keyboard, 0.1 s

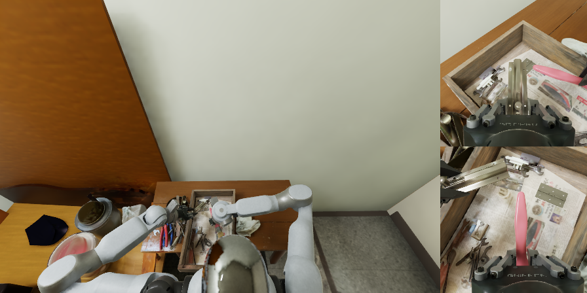R -45 1071 423, -12 97 23, 92 2 40, 18. L -172 1047 480, 51 74 44, 65 0 -76, 32. Camera 1208, -1 71 70, 100 2 0

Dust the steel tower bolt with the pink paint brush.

R> a6 r8 w12 i1 q1 x18 L> x32
